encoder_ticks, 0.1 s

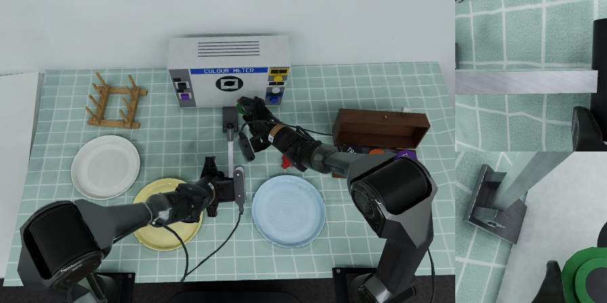R joints 28 113 -53 -14 -33 -87, 434 -34 98, 73 55 -40, 31 25 92, 50. L joints -53 102 -44 65 17 -23, 263 32 33, 48 -23 -85, -87 -1 -49, 18. Camera 3 -5 858, 38 2 -92, 0 -100 -2
2364,3337,1443,1885,1669,1062,50,1440,3204,1544,2782,2240,1787,18

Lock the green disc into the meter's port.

2357,3320,1406,1771,1705,1026,8,1440,3207,1545,2771,2233,1795,0
